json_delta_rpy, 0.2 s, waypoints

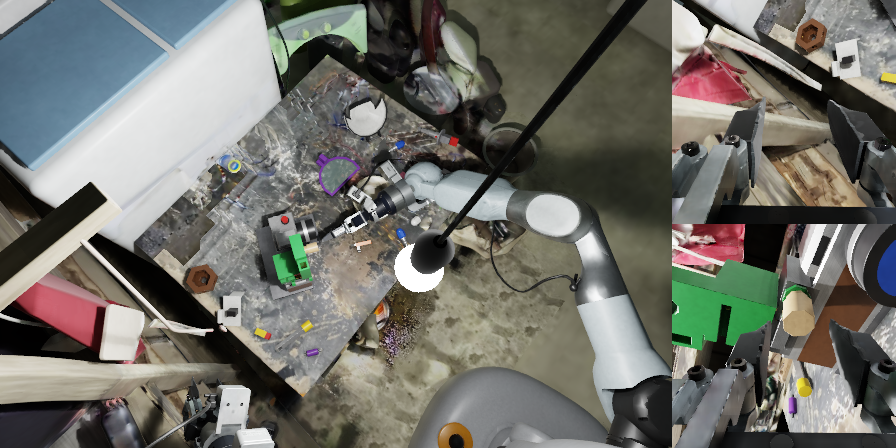R 670 -231 91, 46 89 -8, 22 -20 -95, 36. L 659 153 336, 67 -25 -70, -73 -42 -54, 39. Camera 483 17 1099, 17 -28 -94, -85 -53 0

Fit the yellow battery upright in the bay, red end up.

{"right": {"position": {"x": 0.0, "y": -0.2, "z": 0.0}, "rotation": {"roll": -0.1, "pitch": -0.2, "yaw": 0.0}}, "left": {"position": {"x": 0.2, "y": -9.2, "z": -21.8}, "rotation": {"roll": 6.2, "pitch": 0.8, "yaw": -6.5}, "grip": 0.42}}
